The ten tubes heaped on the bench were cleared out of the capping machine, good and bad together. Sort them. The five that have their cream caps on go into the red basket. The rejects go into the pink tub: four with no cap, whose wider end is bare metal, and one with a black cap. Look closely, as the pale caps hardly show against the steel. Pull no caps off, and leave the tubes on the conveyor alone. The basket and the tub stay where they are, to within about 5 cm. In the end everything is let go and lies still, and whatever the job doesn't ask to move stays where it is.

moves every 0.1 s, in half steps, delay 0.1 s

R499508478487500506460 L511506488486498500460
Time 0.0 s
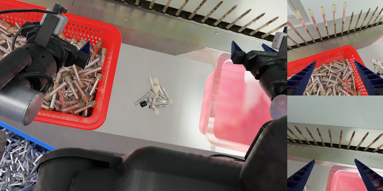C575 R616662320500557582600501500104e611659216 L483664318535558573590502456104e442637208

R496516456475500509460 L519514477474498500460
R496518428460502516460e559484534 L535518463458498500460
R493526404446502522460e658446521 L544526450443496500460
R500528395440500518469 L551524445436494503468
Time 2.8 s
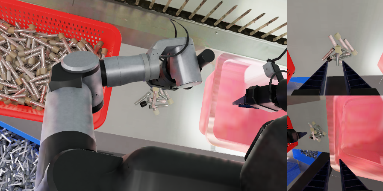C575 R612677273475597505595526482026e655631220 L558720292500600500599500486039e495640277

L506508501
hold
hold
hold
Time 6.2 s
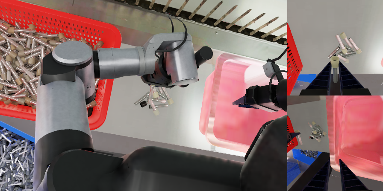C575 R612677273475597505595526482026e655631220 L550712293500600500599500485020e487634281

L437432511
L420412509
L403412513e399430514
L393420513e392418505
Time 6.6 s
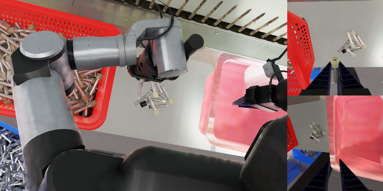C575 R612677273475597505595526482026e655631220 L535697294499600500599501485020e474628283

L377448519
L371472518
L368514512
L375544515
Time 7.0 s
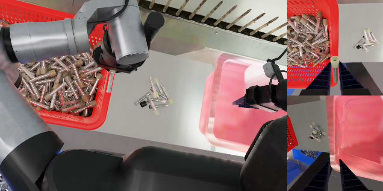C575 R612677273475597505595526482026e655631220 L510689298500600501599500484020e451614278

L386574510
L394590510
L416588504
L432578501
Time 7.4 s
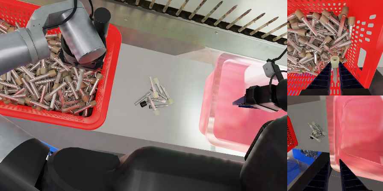C575 R612677273475597505595526482026e655631220 L486706301500600501599500484020e439612267

L454556502
L468542500
L486522502
L496508499
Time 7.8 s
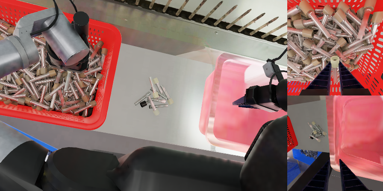C575 R612677273475597505595526482026e655631220 L479714302500600501599501485020e437614264

hold
hold
L500500500500502500515
L500500500500502500515
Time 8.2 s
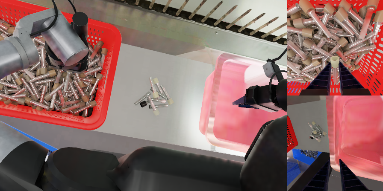C575 R612677273475597505595526482026e655631220 L478715302500600500599501484021e438615264

L500500500500500500512
hold
hold
hold
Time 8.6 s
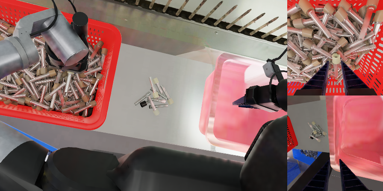C575 R612677273475597505595526482026e655631220 L478715302500600500599501484033e438614264

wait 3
L512484498500498500500
L526466498500496500500
L546438498500494500500
L560420498500492500500
L580412497502490498500
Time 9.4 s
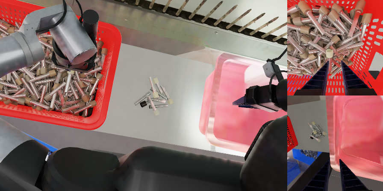C575 R612677273475597505595526482026e655631220 L487704300499600499600501490033e440613268

L594412495502488498500
L612428493500488500500
L622444493502488500500
L628480490502486498500
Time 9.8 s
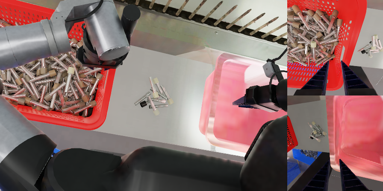C575 R612677273475597505595526482026e655631220 L506690299499600500600501501033e448614276

L626508491500484500500
L615544488498484502500
L608564491500484500500
L595586489498482500500e590540508
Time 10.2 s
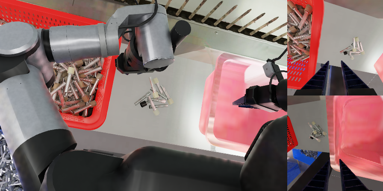C575 R612677273475597505595526482026e655631220 L535696297500600500599500514033e471625284

L588594492498482500500e589538498
L574596494500482502500
L570596492500482502500
L552576493498486502500
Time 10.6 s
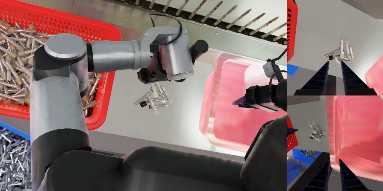C575 R612677273475597505595526482026e655631220 L551713296501600501597499526033e487632283

L536556495498490502500
L516528500
L502510498
hold
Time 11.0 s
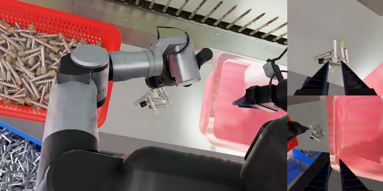C575 R612677273475597505595526482026e655631220 L558723295500600500595500531033e497636280

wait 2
L498526500
L500552500
L497556496
L498548498
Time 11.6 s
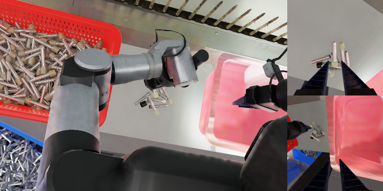C575 R612677273475597505595526482026e655631220 L558731295500600500595500531033e499638278

L498538498
L498532498
L498518500500500500467
L498506498500500500467
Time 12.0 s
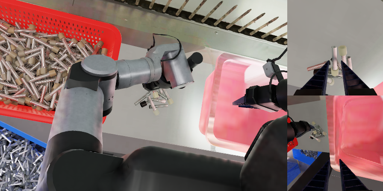C575 R612677273475597505595526482026e655631220 L558737295500600500595500531027e501640276

L500500498500502500481
L500500500500500500490
L500500500500500500490
L500500500500500500490
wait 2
L500486500
L500470500
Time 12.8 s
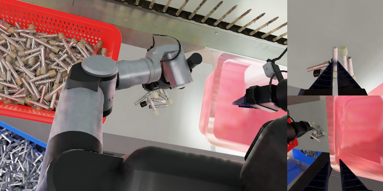C575 R612677273475597505595526482026e655631220 L557736295500600500595500531011e500640276

L500450502
L500440502500502500490
L482430504500520500490
L465426507500536500490
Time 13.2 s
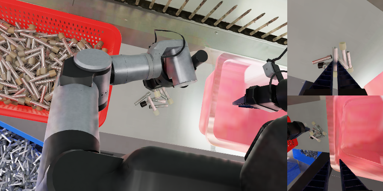C575 R612677273475597505595526482026e655631220 L556725295499600499597501525011e495636280

L463442511502534500490
L471458508502530498490
L482478502500516498490
L494492503
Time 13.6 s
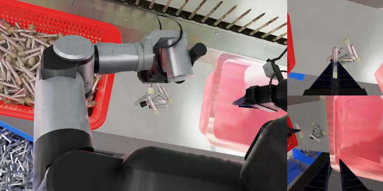C575 R612677273475597505595526482026e655631220 L549717296500600500600500506011e488632283

hold
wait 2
L486476502500502500490
L470456502
L450426507500506500490
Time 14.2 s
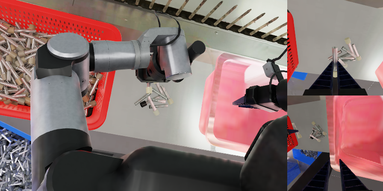C575 R612677273475597505595526482026e655631220 L546712297500600500600500505011e483629284

L436406507500508500490
L421402511502510500490
L408408509502510500490
L390432511502510500490
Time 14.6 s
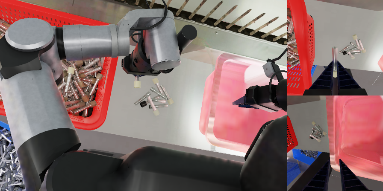C575 R612677273475597505595526482026e655631220 L529692298499600499600501498011e466619284

L379456513502510500490
L374494509500508500490
L374520509500506500490
L376546505498506500490
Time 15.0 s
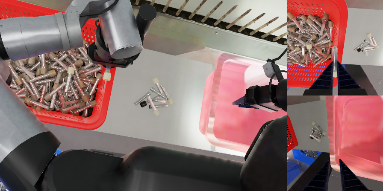C575 R612677273475597505595526482026e655631220 L506689301500600500600500491011e449610278

L380562506500506500490
L386576508500504500490
L390582505498502502490
L407572503498500502490
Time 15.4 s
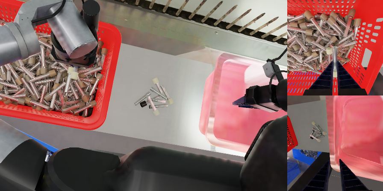C575 R612677273475597505595526482026e655631220 L482702303501600501599499486011e437607267

L424560502498502502490
L446544503
L460534501
L484518500
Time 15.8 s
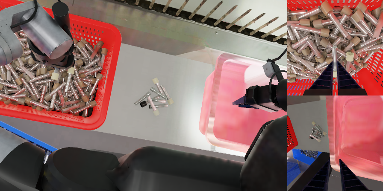C575 R612677273475597505595526482026e655631220 L467713304500600500599501484011e434608263

L495506497e499510492
Le499510494
hold
hold
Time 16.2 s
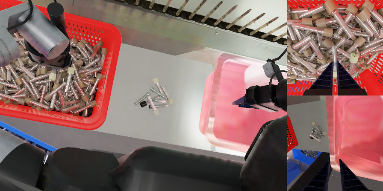C575 R612677273475597505595526482026e655631220 L466714304499600500599501485011e434610262

hold
L502502500500502500520
L500500500500502500520
L500500500500500500515
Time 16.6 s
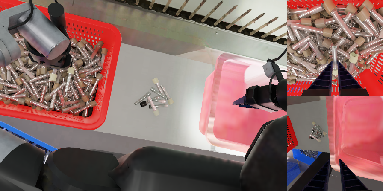C575 R612677273475597505595526482026e655631220 L467714304499600500599501484028e434610262

hold
hold
hold
hold
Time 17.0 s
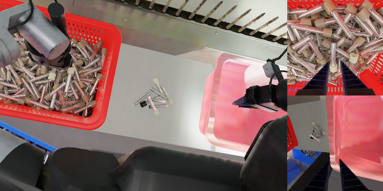C575 R612677273475597505595526482026e655631220 L467714304499600500599501484030e434610262

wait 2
L516488496500496500500
L531474490500494500500
L555452486502492500500
L570440482502488500500
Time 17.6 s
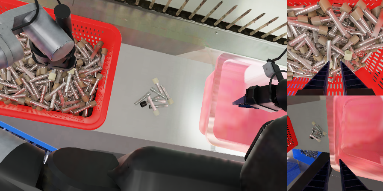C575 R612677273475597505595526482026e655631220 L471711302499600500599501489030e434609262

L590428478502486498500
L597422474500484498500
L611430473500484498500
L613438472502482500500
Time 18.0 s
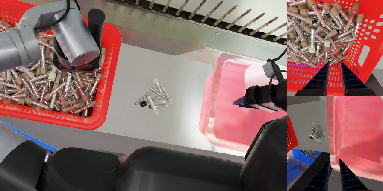C575 R612677273475597505595526482026e655631220 L492695295499600499600501504030e439609268

L619456468502482498500e561548548
L623470467502480498500e578552552
L624500463500478498500
L622522465502478500500
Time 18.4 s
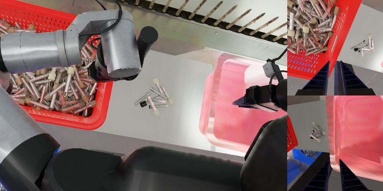C575 R612677273475597505595526482026e655631220 L518689288500600500598500522030e454619277

L610550465500474500500
L603568468498474500500e593544517
L588584468498474502500e586540506
L583592474500476502500
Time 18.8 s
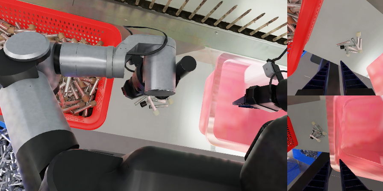C575 R612677273475597505595526482026e655631220 L540702282500600501591500541030e474631281

L577594473498478500500
L571592474498476500500
L552572481498480502500
L538554485498488502500
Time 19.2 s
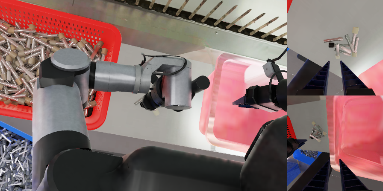C575 R612677273475597505595526482026e655631220 L555720277500600500584500555030e488639277

L518528496500494500500
L503508495
hold
hold
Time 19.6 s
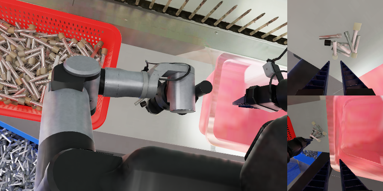C575 R612677273475597505595526482026e655631220 L558723276500600499582500557030e492642275

hold
L500528500
L500556498
L497560494
L497550496
L498540498
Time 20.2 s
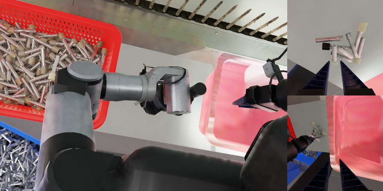C575 R612677273475597505595526482026e655631220 L558732276500600500582500557030e493644273

L498534498
L500518500500498502471
L500506498500498502471
L502500498500500500484
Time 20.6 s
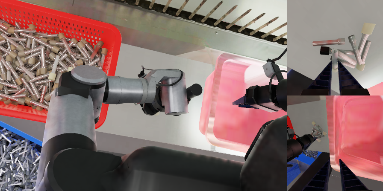C575 R612677273475597505595526482026e655631220 L558738276500600500582500558011e495645271

L500500500500500500490
L500500500500500500490
L500500498500500500490
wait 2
L500486500
L500472500
L501452504
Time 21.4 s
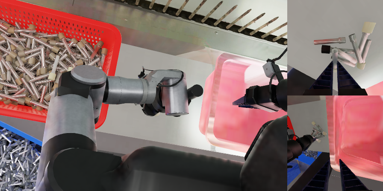C575 R612677273475597505595526482026e655631220 L557736275499600500582501558011e494645272

L501440504500502500490
L483430506500520498490
L465426509502536498490
L461442511502534500490
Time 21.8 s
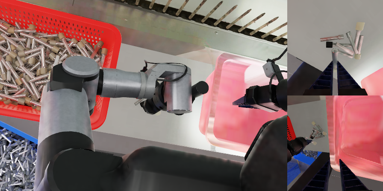C575 R612677273475597505595526482026e655631220 L553722276499600500589501546011e489640276

L471458506500530498490
L482480504500516500490
L497492505
hold
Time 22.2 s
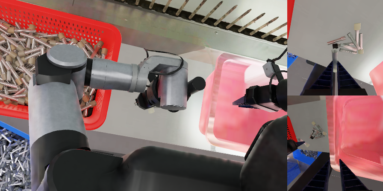C575 R612677273475597505595526482026e655631220 L549717277499600500594501535011e484636280

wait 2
L486478502
L473456506498502498490
Re520470499 L450426515495504497490
Re528460498 L436404517495506497490
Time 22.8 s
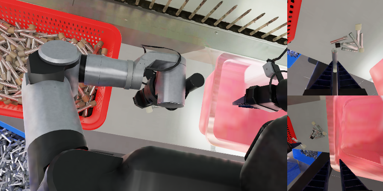C575 R611677273474597505595526482026e655631221 L542708278500600497594501533011e477631281

R478506503496512499500 L422398521495506497490
R450508507492526499500 L416400520494506497490
R417514511490538497500e483500555 L399420526494506499490e400414492
R393520517486550498500e471504571 L387438530495506497490e393412472
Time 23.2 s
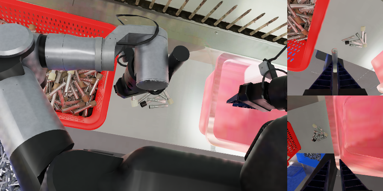C575 R602679275477597504589523461026e653631227 L524688281501600491596502528011e458618280

R381532516484558498500 L375474531496504499490
R381544516483564496500 L371504528494502499490
R394568510483564496500e438532547 L370530524492502499490
R408588509483566496500e445528528 L373544528494502499490
